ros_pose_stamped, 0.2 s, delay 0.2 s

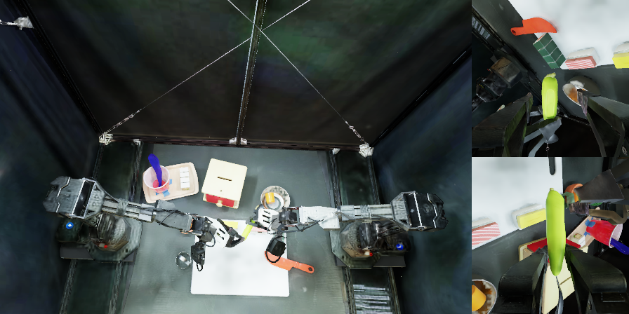R 26 -36 181, 4 67 -74, 7 74 67, 15. L -19 10 179, -3 -72 -69, 56 56 -61, 51. Camera -231 81 1219, 44 -5 -90, 2 -100 7
right_pose: {position: {x: 0.0262, y: -0.0356, z: 0.1806}, orientation: {x: 0.039, y: 0.933, z: 0.357, w: 0.007}}
right_gripper: {position: 0.0154}
left_pose: {position: {x: -0.0193, y: 0.0101, z: 0.1792}, orientation: {x: 0.276, y: 0.878, z: -0.378, w: 0.100}}
left_gripper: {position: 0.0505}

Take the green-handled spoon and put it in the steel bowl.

right_pose: {position: {x: 0.0962, y: -0.1109, z: 0.1728}, orientation: {x: 0.109, y: 0.957, z: 0.264, w: 0.049}}
right_gripper: {position: 0.0000}
left_pose: {position: {x: -0.0172, y: 0.0660, z: 0.2154}, orientation: {x: 0.280, y: 0.878, z: -0.375, w: 0.097}}
left_gripper: {position: 0.0616}
